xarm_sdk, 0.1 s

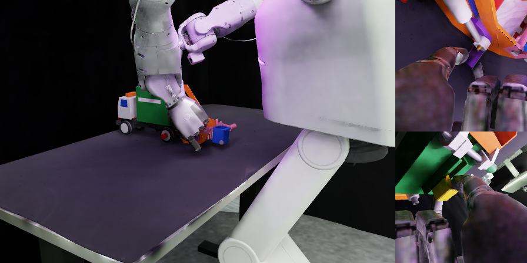R 553 12 195, -3 51 -86, -100 -4 1, 23, tips -39 -79 198, -35 -110 197, -18 -75 99, 1 -78 91, 19 -87 80. L 363 79 29, 29 -70 -66, -93 -4 -37, 13, tips -40 85 193, -39 106 194, -17 75 101, 3 76 93, 21 82 84. Camera -227 922 338, 54 -80 -26, -83 -56 0
right.set_servo_cartesian([553.0, 12.0, 194.7, 179.6, 30.5, -88.0])
right.set_gripper_position(212)
right.move_thumb(-38.5, -79.0, 198.0)
right.move_index(-35.4, -109.9, 197.0)
right.move_middle(-17.5, -74.8, 99.2)
right.move_ring(1.1, -78.5, 90.6)
right.move_little(19.3, -86.8, 80.1)
left.set_servo_cartesian([362.7, 79.2, 28.7, -150.6, -41.2, -107.7])
left.set_gripper_position(117)
left.move_thumb(-40.0, 84.6, 193.5)
left.move_index(-39.1, 105.8, 193.8)
left.move_middle(-16.6, 74.7, 100.7)
left.move_ring(2.8, 75.5, 92.7)
left.move_little(20.6, 82.5, 84.1)

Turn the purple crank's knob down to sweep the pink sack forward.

right.set_gripper_position(4)
right.move_thumb(-38.6, -78.9, 198.1)
right.move_index(-35.2, -109.4, 196.8)
left.set_servo_cartesian([365.5, 79.1, 26.9, -151.8, -41.6, -106.9])
left.set_gripper_position(0)
left.move_index(-39.0, 105.5, 193.6)
